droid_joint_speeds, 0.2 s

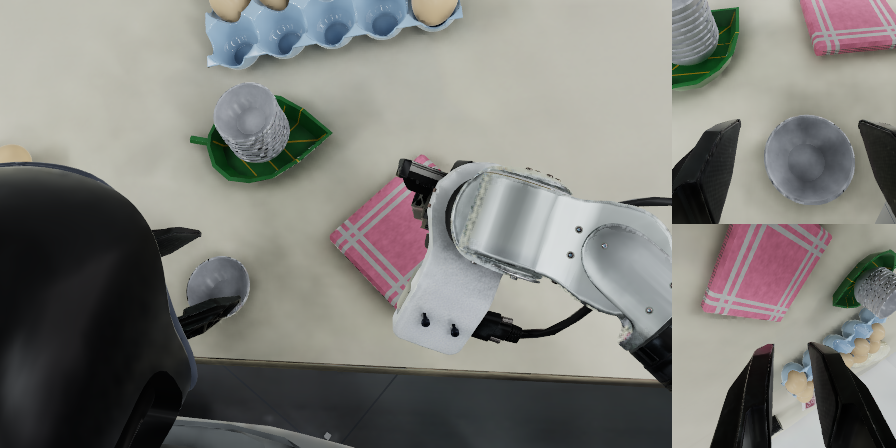R joints -35 -60 21 -35 -32 -24 70, 250 -85 107, 41 42 -81, 14 85 51, 19. L joints 11 53 1 -34 -31 24 -27, 216 113 45, 55 -67 -50, -77 -64 1, 68. Camera -17 -195 727, 36 27 -89, 12 -96 -24

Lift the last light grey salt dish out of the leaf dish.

[0.00, 0.00, 0.00, 0.00, 0.00, 0.00, 0.00, 0.75, 0.04, -0.01, 0.01, 0.01, 0.01, -0.03, -0.01, 0.17]
